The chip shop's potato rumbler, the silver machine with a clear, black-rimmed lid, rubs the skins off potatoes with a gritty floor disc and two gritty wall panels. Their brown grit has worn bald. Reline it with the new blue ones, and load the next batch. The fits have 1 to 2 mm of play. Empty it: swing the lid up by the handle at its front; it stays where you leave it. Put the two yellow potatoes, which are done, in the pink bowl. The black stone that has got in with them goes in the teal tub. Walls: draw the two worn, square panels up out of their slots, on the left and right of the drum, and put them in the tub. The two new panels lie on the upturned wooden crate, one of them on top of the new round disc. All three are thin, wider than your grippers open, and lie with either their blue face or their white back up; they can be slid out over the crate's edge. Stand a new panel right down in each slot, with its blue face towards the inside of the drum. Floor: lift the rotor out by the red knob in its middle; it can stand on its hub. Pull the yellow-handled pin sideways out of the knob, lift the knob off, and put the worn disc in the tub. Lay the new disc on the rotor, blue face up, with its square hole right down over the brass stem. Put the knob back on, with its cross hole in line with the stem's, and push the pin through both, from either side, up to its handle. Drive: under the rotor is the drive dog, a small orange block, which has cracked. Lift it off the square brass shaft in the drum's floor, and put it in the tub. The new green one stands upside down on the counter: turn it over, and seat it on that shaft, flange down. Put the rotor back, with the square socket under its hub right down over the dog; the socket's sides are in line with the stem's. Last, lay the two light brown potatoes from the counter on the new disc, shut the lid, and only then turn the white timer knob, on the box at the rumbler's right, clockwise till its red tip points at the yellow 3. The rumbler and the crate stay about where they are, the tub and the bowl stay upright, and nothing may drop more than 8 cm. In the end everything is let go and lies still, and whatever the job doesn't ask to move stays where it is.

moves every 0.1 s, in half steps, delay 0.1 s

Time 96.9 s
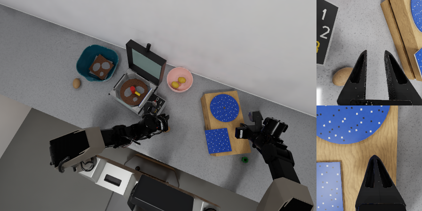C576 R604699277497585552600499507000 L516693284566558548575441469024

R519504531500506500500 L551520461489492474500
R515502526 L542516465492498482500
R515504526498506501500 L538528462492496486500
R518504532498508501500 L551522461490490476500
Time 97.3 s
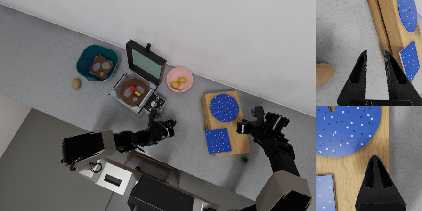C576 R607699282498586552600500504000 L524694279571550550566428478024

R513502527 L541518463492498482500
R510506524 L540530462491498484500
R512508528498504501500 L550524460488492477500
R509506522 L542520465493496483500
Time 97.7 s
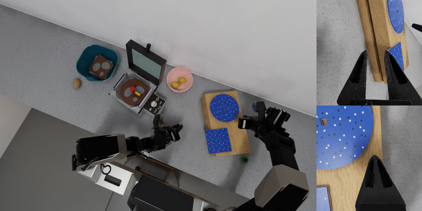C576 R610700288499585552600500501000 L533695273576539552552416487024

R507508521500504500500 L542526461493498483500
R507508527500506500500 L552520459488492472500
R506504524 L542516465492496482500
R500510522 L541528459494498485500
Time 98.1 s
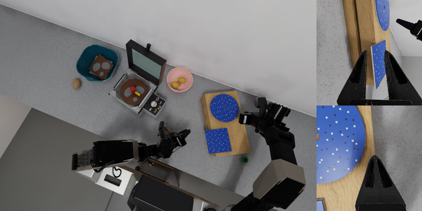C576 R611701292501585552600500498000 L542698266579531552540409494024

R502510521498502501500 L548520458489492474500
R501506519 L539516464492496480500
R499506513 L533526460495498487500
R496506512500502500500 L531518465494494485500
